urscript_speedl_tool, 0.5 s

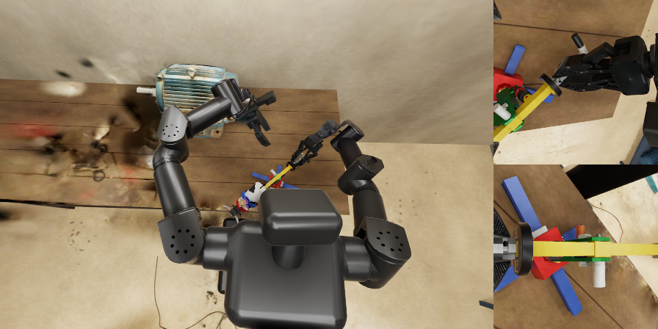R 251 1048 323, -50 74 -46, -65 3 76, 21. L 108 913 392, 56 72 -42, -8 -46 -88, 103. Camera 1179, 0 96 29, 100 0 0

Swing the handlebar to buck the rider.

speedl(in_tool([0.007, 0.001, -0.005, 0.02, -0.06, -0.02]), a=5) # right
rq_move(255) # right
speedl(in_tool([0.000, 0.000, 0.000, 0.00, 0.00, 0.00]), a=5) # left
rq_move(0) # left
